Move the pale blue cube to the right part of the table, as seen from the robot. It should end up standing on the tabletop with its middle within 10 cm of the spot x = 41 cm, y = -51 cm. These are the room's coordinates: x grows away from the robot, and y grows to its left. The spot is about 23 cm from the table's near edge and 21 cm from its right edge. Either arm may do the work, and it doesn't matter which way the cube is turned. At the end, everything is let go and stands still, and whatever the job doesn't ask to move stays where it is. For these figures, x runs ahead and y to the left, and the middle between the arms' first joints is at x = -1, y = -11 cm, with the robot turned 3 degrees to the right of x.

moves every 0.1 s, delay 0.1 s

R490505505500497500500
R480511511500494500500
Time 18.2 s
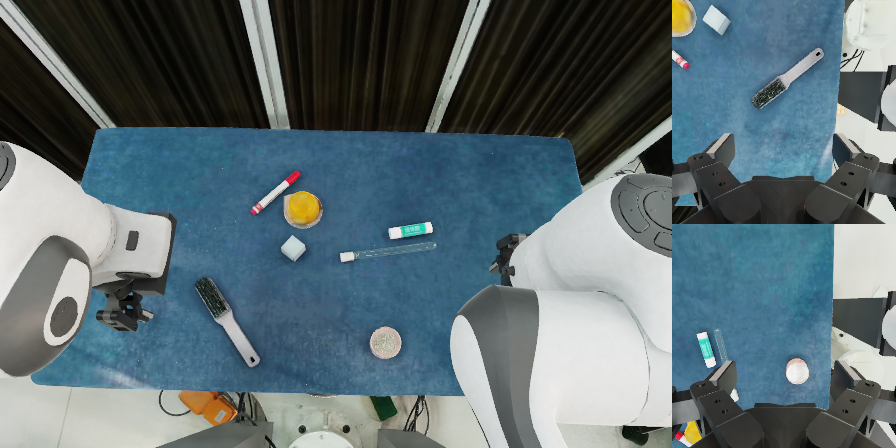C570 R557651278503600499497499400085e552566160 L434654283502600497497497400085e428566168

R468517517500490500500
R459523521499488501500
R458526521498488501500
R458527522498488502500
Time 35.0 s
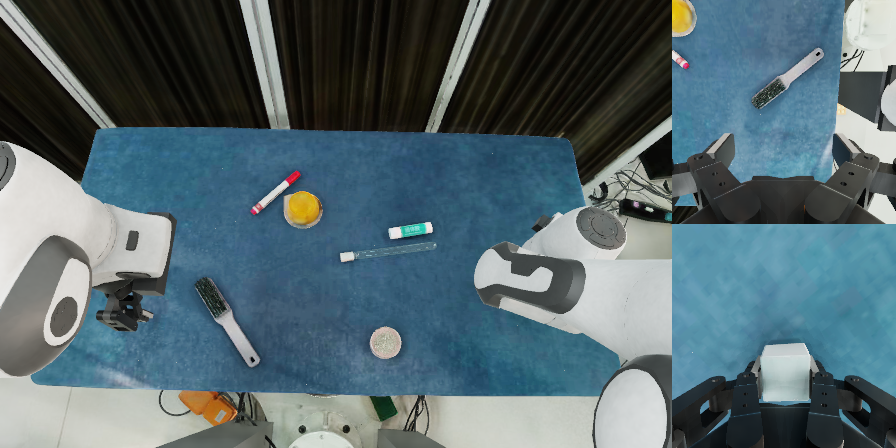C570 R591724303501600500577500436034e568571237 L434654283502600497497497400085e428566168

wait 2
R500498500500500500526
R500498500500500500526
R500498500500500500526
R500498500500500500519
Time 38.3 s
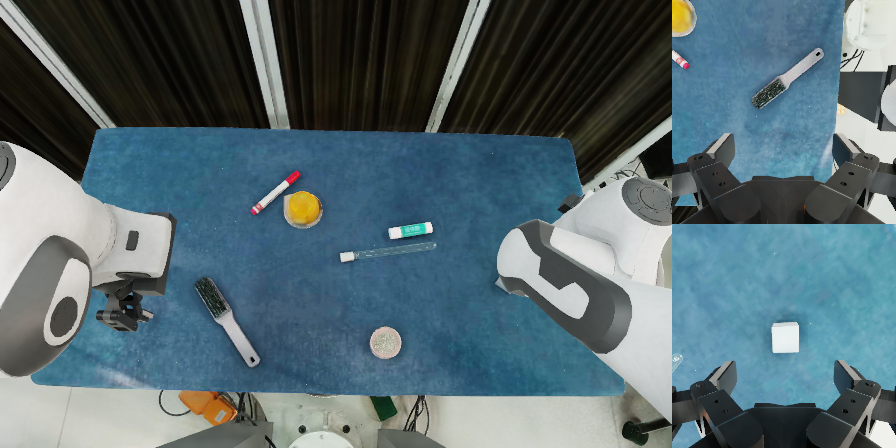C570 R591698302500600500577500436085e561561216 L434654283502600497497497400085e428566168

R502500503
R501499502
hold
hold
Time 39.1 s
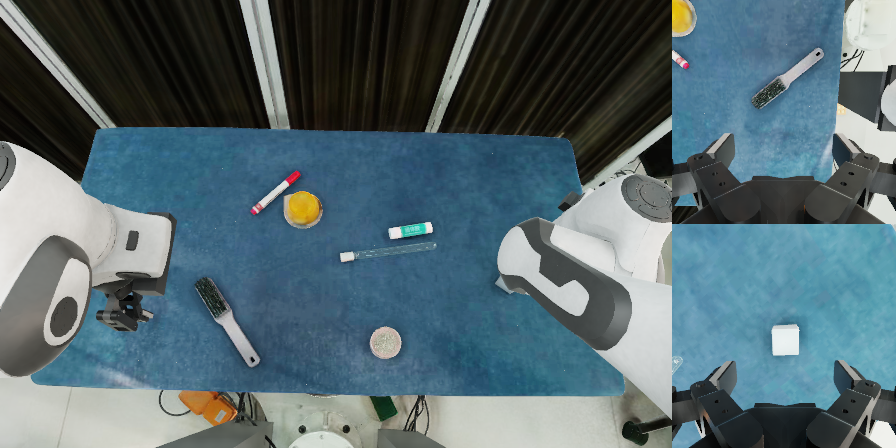C570 R591698303501600500577500436085e561561217 L434654283502600497497497400085e428566168

hold
hold
hold
hold
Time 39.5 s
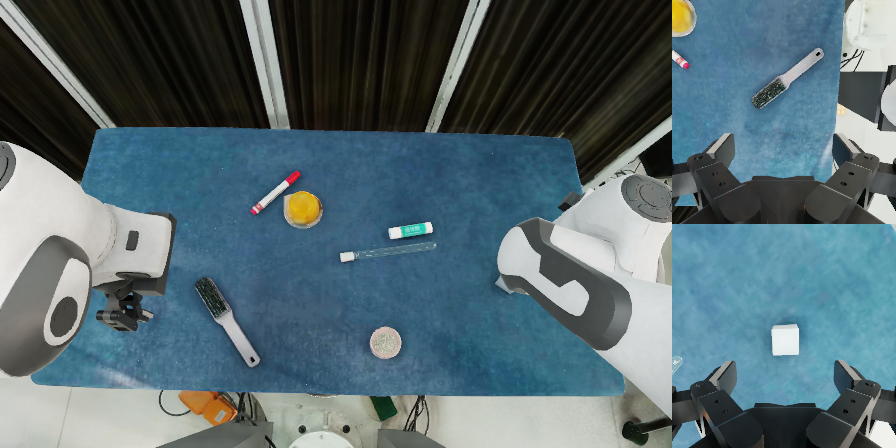C570 R591698303501600500577500436085e561561217 L434654283502600497497497400085e428566168

hold
hold
hold
hold
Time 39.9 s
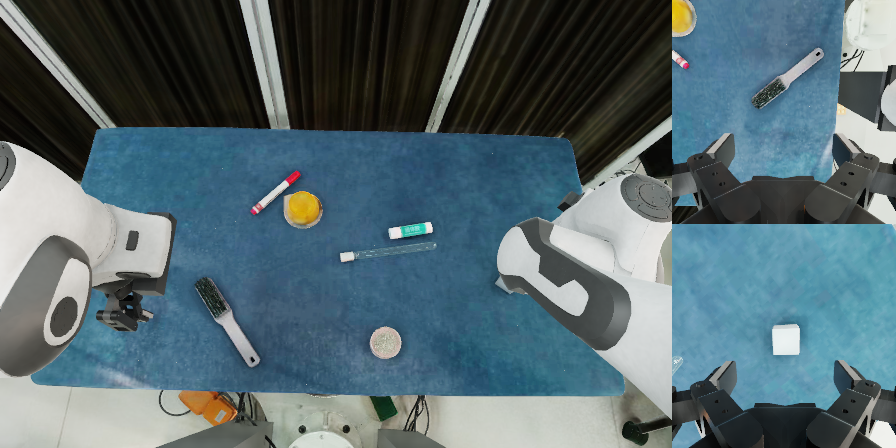C570 R591698303501600500577500436085e561561217 L434654283502600497497497400085e428566168

done
